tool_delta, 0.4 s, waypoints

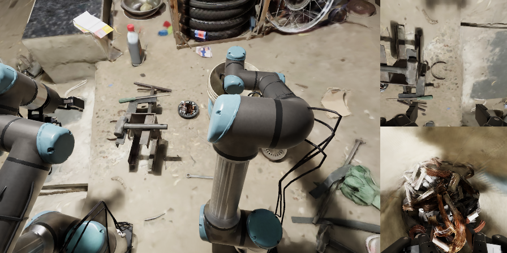R 173 897 742, 0 100 1, 7 1 -100, 53. L -416 593 470, -4 90 44, -100 -1 -6, 88. Camera 1004, -1 83 56, 100 2 0

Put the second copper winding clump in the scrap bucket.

R500502504499500500465
